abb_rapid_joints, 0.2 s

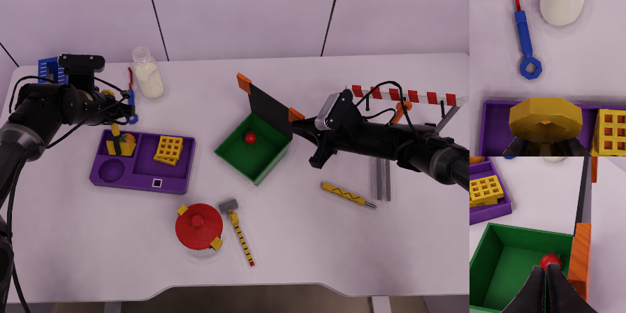R joints 7 102 -51 -85 -43 49, 386 -100 171, 45 76 -47, 86 -51 -1, 0. L joints -5 97 -72 0 38 -1, 431 268 179, 50 -6 -87, -10 -100 1, 14. Camera -6 7 850, 44 2 -90, -1 -100 -3
T_ROB_R: MoveAbsJ [6.7,102.4,-51.4,-84.6,-43.0,49.3], vmax, fine, tool0;
T_ROB_R: g_MoveTo 0.0;
T_ROB_L: MoveAbsJ [-4.6,96.7,-72.0,-0.2,38.1,-1.2], vmax, fine, tool0;
T_ROB_L: g_MoveTo 13.7;

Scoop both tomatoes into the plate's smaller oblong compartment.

T_ROB_L: MoveAbsJ [-8.6,95.6,-69.5,-1.3,34.6,-0.8], vmax, fine, tool0;
T_ROB_L: g_MoveTo 0.0;
